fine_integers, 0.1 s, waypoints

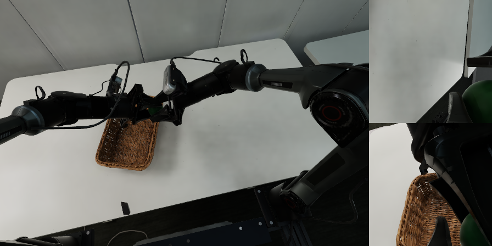R 300 6 220, 6 87 -49, 96 -19 -21, 64. L 303 12 220, 11 -86 -49, 5 -49 87, 43. Camera -6 -12 683, 46 -10 -88, -21 -98 0
30034,612,21968,-17762,-12844,-8280,6358,30289,1200,21998,20802,1257,845,4341

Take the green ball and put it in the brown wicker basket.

29877,-444,22431,-17801,-12840,-8281,6402,30261,1216,21958,20750,1331,742,0
